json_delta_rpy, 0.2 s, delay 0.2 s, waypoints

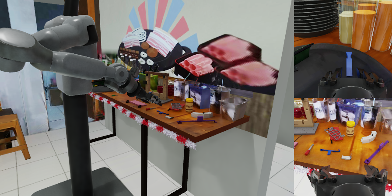R 297 -347 114, 79 19 -58, 24 -97 2, 89. L 594 691 30, 57 66 -49, 76 -65 1, 39. Camera -308 -1114 399, 57 78 -25, 81 -58 1

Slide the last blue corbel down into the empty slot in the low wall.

{"left": {"position": {"x": 6.2, "y": 8.0, "z": -7.0}, "rotation": {"roll": 0.0, "pitch": 0.3, "yaw": 0.0}, "grip": 0.45}}
